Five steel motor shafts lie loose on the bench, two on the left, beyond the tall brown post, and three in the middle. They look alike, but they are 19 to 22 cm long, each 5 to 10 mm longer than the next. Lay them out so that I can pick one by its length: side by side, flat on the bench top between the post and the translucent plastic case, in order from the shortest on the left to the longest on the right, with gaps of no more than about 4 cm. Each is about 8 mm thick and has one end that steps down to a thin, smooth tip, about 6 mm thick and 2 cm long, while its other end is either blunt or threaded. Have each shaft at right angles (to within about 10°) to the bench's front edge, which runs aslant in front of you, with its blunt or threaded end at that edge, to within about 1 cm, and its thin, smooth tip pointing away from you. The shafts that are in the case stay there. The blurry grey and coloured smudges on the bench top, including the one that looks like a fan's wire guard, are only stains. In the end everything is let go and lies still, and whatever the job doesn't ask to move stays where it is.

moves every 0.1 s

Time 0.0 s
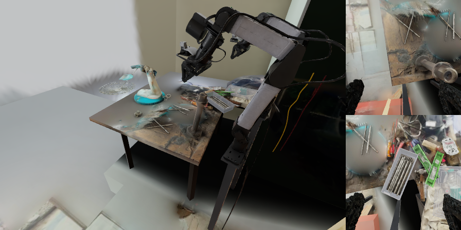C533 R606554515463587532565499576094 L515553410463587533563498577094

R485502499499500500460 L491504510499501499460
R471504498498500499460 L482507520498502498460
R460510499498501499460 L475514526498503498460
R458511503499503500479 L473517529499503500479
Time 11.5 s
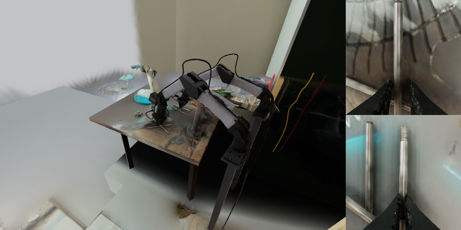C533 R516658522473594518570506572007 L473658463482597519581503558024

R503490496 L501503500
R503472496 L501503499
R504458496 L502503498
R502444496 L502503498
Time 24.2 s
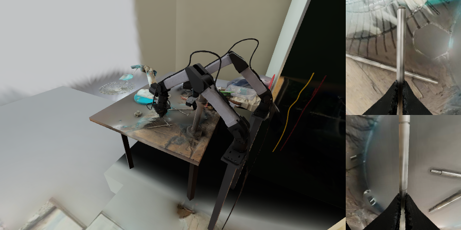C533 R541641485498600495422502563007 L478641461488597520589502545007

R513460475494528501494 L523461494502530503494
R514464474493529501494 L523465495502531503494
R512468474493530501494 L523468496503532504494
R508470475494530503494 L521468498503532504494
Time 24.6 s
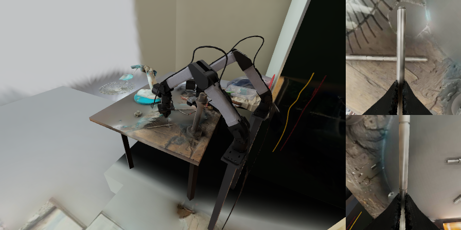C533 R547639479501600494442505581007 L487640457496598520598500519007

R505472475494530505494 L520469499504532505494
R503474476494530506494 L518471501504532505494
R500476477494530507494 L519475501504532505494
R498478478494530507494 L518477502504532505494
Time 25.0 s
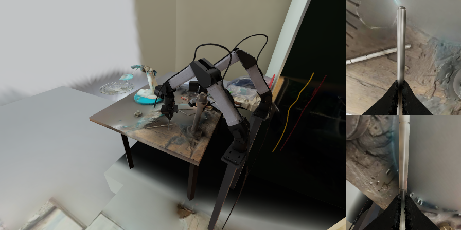C533 R551640473501600494467506594007 L495641454503598519600499491007

R497480479494530507494 L518481502504532505494
R496482479494530507494 L516482504505532505494
R495484481494530507494 L515485506505532505494
R494485482494530507494 L514487508505533505494
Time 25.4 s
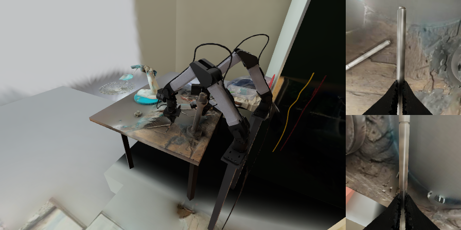C533 R554644469500600493494507600007 L500644451508598516593498464007

R493486484494530507494 L512490509504533505494
R492487485494530507494 L510494510504533504494
R490489487495530508494 L511504507504531501494
R489491488496530508494 L514515502504529497494
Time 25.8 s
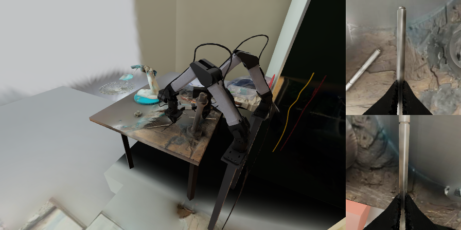C533 R556649466498600493523507597007 L503646451510598516580502439007

R489494491497527507494 L516524498504520494494
R489496494499523507494 L517526496504512492494
R489496497500518506494 L513517498504506493494
R492499499500512505494 L505508503504503496494
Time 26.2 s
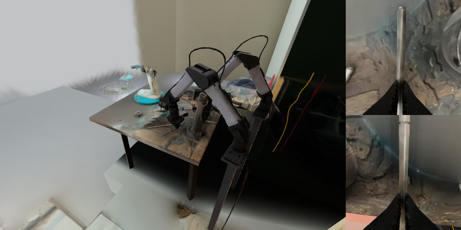C533 R555651463494600494542508590007 L508656449519597515572497430007

R493501500501507504494 L501502505504502498494
R496504502502503502494 L501501504503502499494
R498506501502501501494 L502500503502502499494
R499504501 L503500502
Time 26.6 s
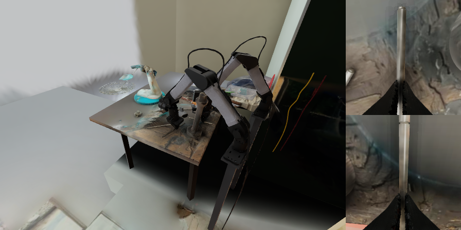C533 R554654464492600496545508589007 L507657450518597517571499430007

R499502501 L504498501
R498502501 L504497501501501498494
R498503501 L504496501501501497494
R499502501 L504496501501501497494
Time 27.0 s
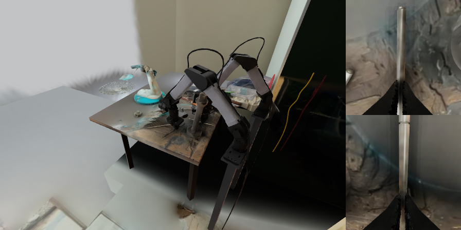C533 R554656464491600496545507589007 L508658450518597517571499430007

L504496501501501498494
R499496500 L503495501
R499495500 L503495501
R500494500 L503494501
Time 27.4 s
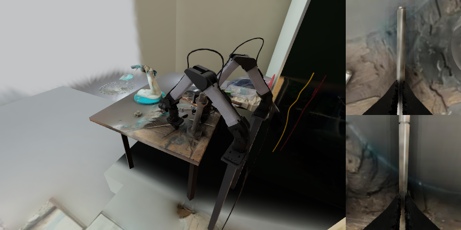C533 R554657464491600496545507589007 L508658450518597518571500430007

R500495500 L503494501
R500495500 L504494500
R500494500 L504494500
R500494500 L503494501
R500494500 L503493501
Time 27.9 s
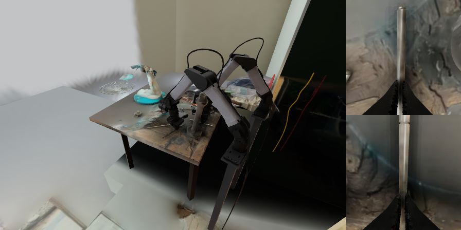C533 R554657464491600496545507589007 L508659450518597518571499430007

R500494500 L502493501
R500494500 L503493501
R500495500 L503493501
R500495500 L502493501
R499495500 L503493501
R500498500 L503493501
R501502499 L502493502
R501501499501500501515 L503493501
R499499499501500501515 L503493501
R497496500501500501512 L503493501
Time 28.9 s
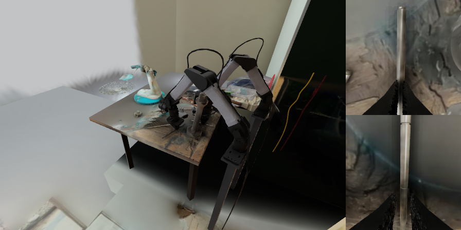C533 R555658463492600497545507589020 L508659450518597518571499430007

R498493500 L503493501
R498478502 L502493501
R498463502 L502494501
R497442511500498502500 L502494501
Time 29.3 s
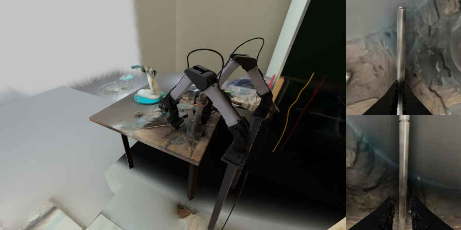C533 R556656463493600497545506589021 L508658450518597518571500430007

R494422519501496503500 L502494501
R485420536502490505500 L502494501
R481428551503485505500 L502494500
R484451554503483502515 L501494500
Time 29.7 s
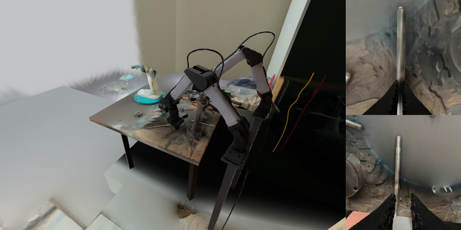C533 R549637475486599499540507591024 L508658450519597518571500430007

R489469548503482500515 L501494500
R489479539502481499508 L501494500
R492490527501484498500 L501494500
R489497525500485498500 L501494500
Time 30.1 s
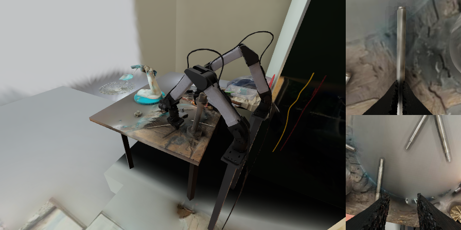C533 R543630488483598501528504596035 L508658450519596518571499430007

R486500526499485499500 L501494500
R478498532499485502500 L500495501
R482496526498487502500 L498495502
R481498523497486503500 L498495502
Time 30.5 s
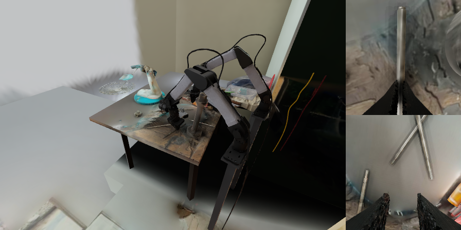C533 R537631499481598502518501598035 L509658450520596517571498430007

R479502522497485504500 L497495502
R473505525496484505500 L497495502
R480504520496487504500 L497495503
R480508518496486504500 L497495502
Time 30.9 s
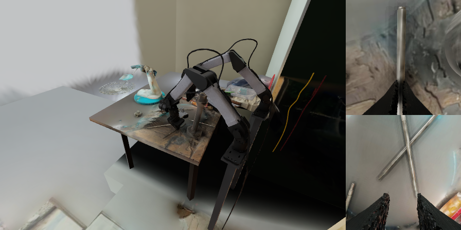C533 R529633508477597501508501600035 L509658450520596517571498429007

R478512516497484505500 L497495502
R471516518497483507500 L497495502
R479514513496486505500 L497495503
R489522506497488502500 L497495503
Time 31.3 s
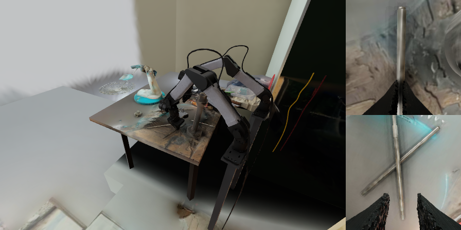C533 R521640514472596499496500600035 L509658450520596517571498429007

R496527500497489500500 L497495502
R496532497498490499500 L497495503
R495524497498492500500 L497495503
R495519497499495501500 L497495503
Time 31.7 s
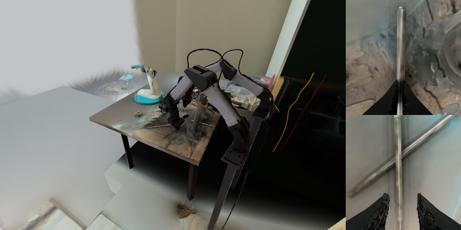C533 R524650514478598496490502600035 L509658450521596517571498429007

R494512498500497502500 L497495503
R493511498500498502500 L497495503
R497516497 L497495502
R499518496500498499500 L497496502
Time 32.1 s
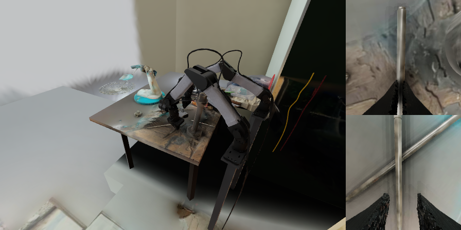C533 R523653513478597497490501599035 L509658450520596517571498429007

R501517497 L498496502
R500513498 L498496501
R500512498 L498497501
R499513499 L498497501
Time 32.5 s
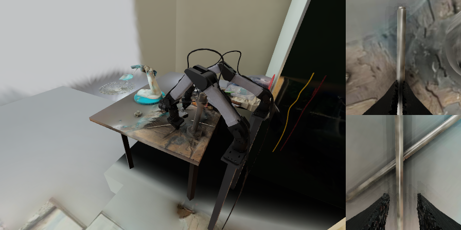C533 R523655513478598497489501599035 L509658450520596517571498429007

R500516498 L498497501
R500516498 L498497501
R500514497 L498497501
R500510498 L498497501
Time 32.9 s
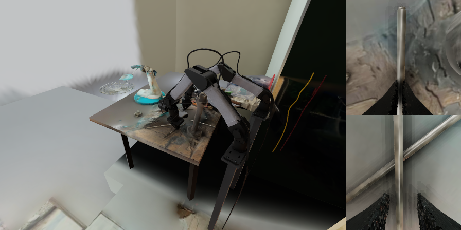C533 R523658513478598497489500599035 L509658450520596517571498429007

R499507498 L498497501
R499507498 L498497501
R500507498 L499497501
R500507498 L499497501
R500507498 L499497501
R500507498 L499497501
R500507498 L499497501
R500507498 L499497501
R500507498 L499498501
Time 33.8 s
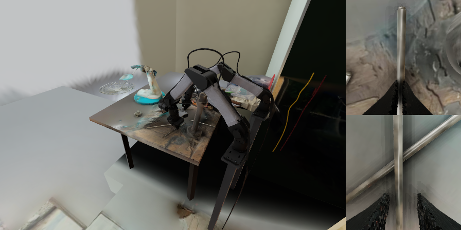C533 R523658513478598497489500599035 L509657450520596518571499429007

R500507498
R500506497
R500506498
R500504498
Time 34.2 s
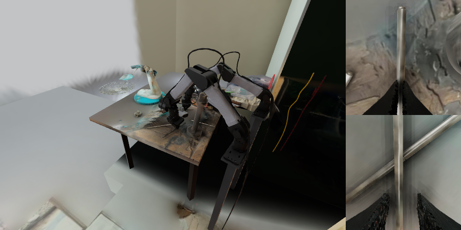C533 R523658513478598497489500599035 L509657450520596518571499429007

R499503498
R500503498
R500504498
R500504498
R500504498
R499503498
R500504498
R500504498
R500503498
R500506498499499499489 L500506500
R500509498499499499489 L500512500
R500509498499499499469 L500511500500500499515
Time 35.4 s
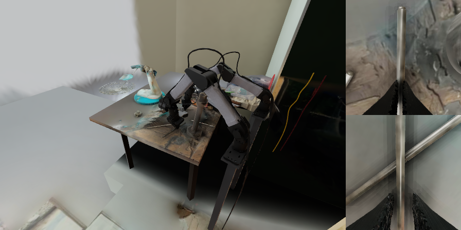C533 R523658513478598497489501599017 L508657450520596518571499429008

R500508500499500499475 L500510500500500499515
R501494500500500499492 L500508500500500499512
R502478500500500499494 L502507498
R502473500499500499494 L503507497
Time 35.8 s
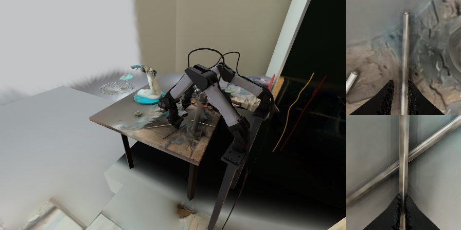C533 R522658513478597497489501599007 L508656451519596519571500429020

R501459500500500499494 L503498497
R501444501 L503489496
R503428499500501501494 L499476493495500503500
R505414497501502503494 L494465492492500507500
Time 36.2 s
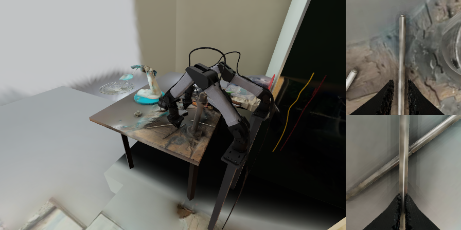C533 R525654511483598495489503599007 L508653450520596518571499429020

R503421497502502504494 L493471493493500507500
R512430491502507504494 L493478491491500508500
R524447484501511502494 L498486487489500506500
R534458478501515501494 L499487485487500506500
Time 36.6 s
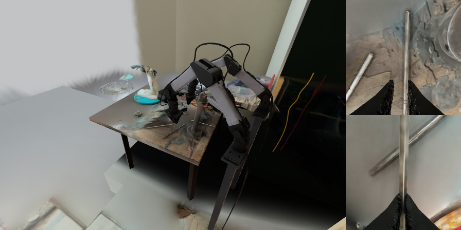C533 R533642507486599495494504600007 L505644449513598514571501429020

R517460488502512504494 L499488490489500506500
R510460491503514508494 L499492494491485504513
R509462491504515510494 L500497496492471501513
R522466486502517508494 L501501496492459499507
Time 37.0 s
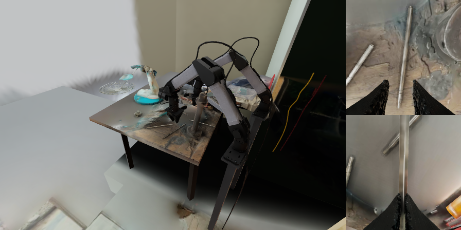C533 R544641500489599496506505600007 L504641448510599510580498440032

R512467490502514509494 L501502497493466499500
R508470491503514510494 L500502498493463500500
R510476490503516510494 L500502498493459499500
R519481484502517508494 L500502499493453499500
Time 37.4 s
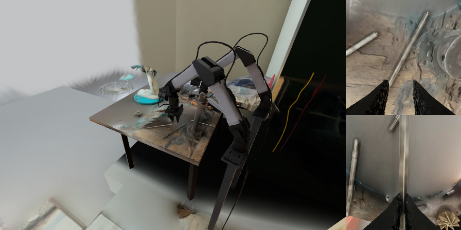C533 R553641494489599497519505598007 L504641447510599509596493473033

R510479489501514508494 L500502499494462500500
R506484492501515509494 L499502499494461500500
R505490492502516509494 L499502499494458500500
R513497488501517508494 L499502499493452499500
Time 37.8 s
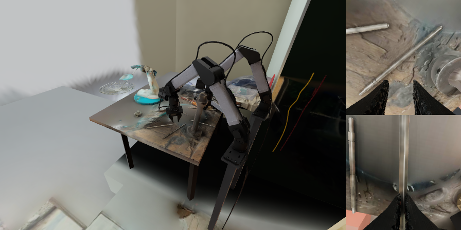C533 R562644488490599497531506595007 L503641447510599510599489512033

R505492491501514507494 L499502499494462500500
R498498497504513508494 L499502499494455499500
R492505503506513509494 L499502500493445499500
R492503504506511508494 L499503500493452499500
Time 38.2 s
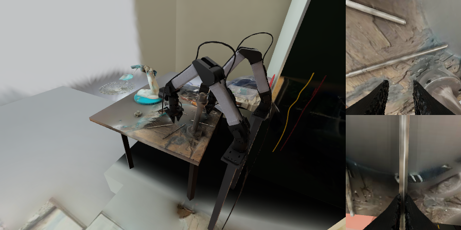C533 R567650484491600499541505591007 L503641446509599509584487553033

R492506506507508506494 L499502500493445499500
R489510508508505505494 L498502500492438498500
R492514508506503504494 L498503500492428498500
R496515506504502502494 L498503500491423497500
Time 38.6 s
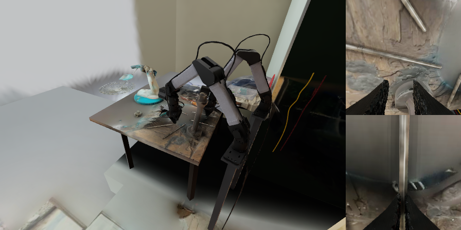C533 R566655484489599504544502590007 L502641445508599509539489591033

R495506506503502502494 L498503500491421497500
R493498506503502503494 L498503500491419497500
R493494505503502503494 L498503500491418497500
R494494505502502503494 L498503500491418497500
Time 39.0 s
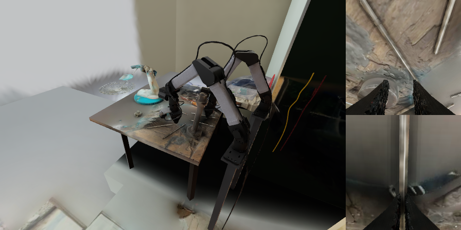C533 R566657485488599505544501590007 L503641444508599508464496593033

R495494504502502503494 L494510499490440506500
R496494504502502502494 L489516498487462514500
R496494504502502502494 L486525496485480517500
R496494504 L484534492485489518500
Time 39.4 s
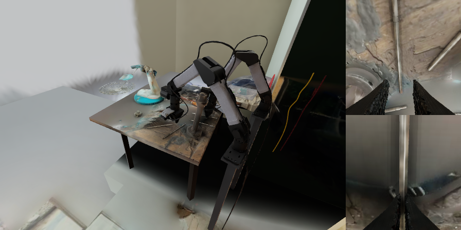C533 R566657485488599505544501590007 L503641444501600502433499574033

R496494504 L486533490487493514500
R496494503 L491541486489495509500
R496494503 L497544485491497504500
R496494503 L501544486493498502500
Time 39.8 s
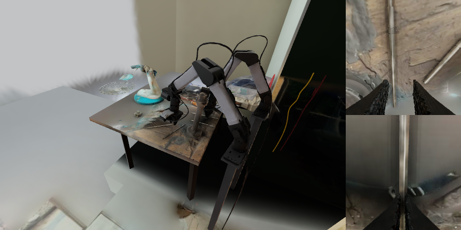C533 R566657485488599506545500589007 L499646444493600497430497571033

R496494503 L501539487493499502500
R496494503 L501535489494499501500
R496494502 L500533490495499501500
R496494502 L501534489495499501500
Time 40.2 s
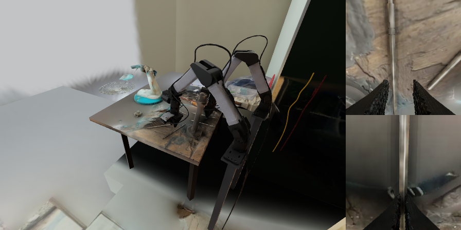C533 R566657485488599506545500589007 L500650443493600497430497571033

R496495502 L502534489495499500500
R496495501 L503535488495499500500
R496495501 L503535488495499500500
R496495501 L503533488495499500500
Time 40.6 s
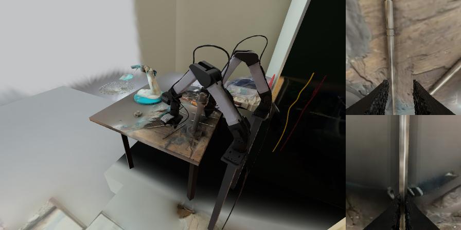C533 R566657485488599507546500589007 L500653443493600497430497571033

R496495501 L503530488495499500500
R496495501 L503527488495499500500
R497495501 L503526488495499500500
R497495501 L504526488495499500500
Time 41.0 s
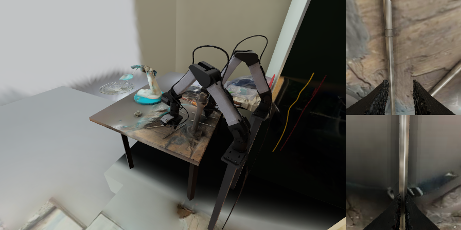C533 R566657486488599507546500589007 L499653444493600498430496571033

R497495501 L504526488495499500500
R497495501 L504526487494499499500
R497495501 L504525488494499499500
R497495501 L504525488494499499500
